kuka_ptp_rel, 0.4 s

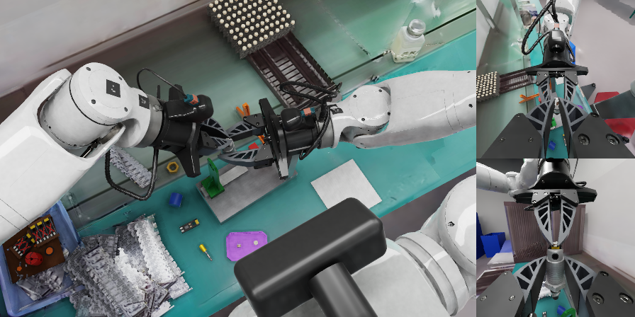R joints -9 -16 -37 -116 62 -37 20, 319 -45 302, 26 96 -1, 96 -26 -1, 24. L joints -6 -45 6 -110 -58 32 -49, 321 -42 345, -17 -64 -75, -97 25 0, 14. Camera 37 84 1071, 31 -17 -93, -48 -88 0

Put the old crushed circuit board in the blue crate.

R: GRIP(0.0)
L: PTP_REL {A1 -1.52, A2 0.17, A3 -0.93, A4 0.06, A5 -1.13, A6 0.98, A7 -1.16}
L: GRIP(0.0)
